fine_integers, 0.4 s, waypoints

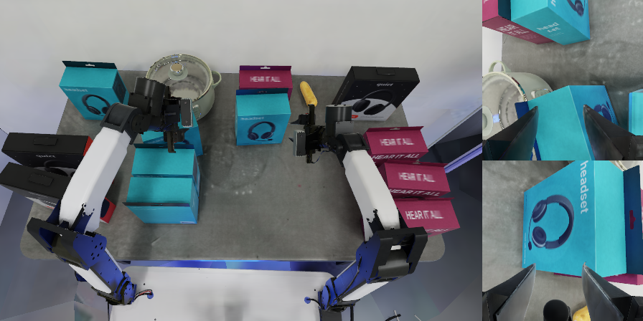R 459 -174 211, 54 50 -68, 76 5 65, 41. L 438 142 272, 50 -36 -79, -86 -8 -51, 40. Camera -9 -2 945, 44 -2 -90, 3 -100 4
45907,-17397,21109,16983,21781,11905,4064,43787,14164,27237,-20063,20497,-9789,4037

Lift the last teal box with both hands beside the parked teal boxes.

55323,-22142,19002,16542,22396,12475,3989,52975,4711,21143,-19955,20251,-10808,3988
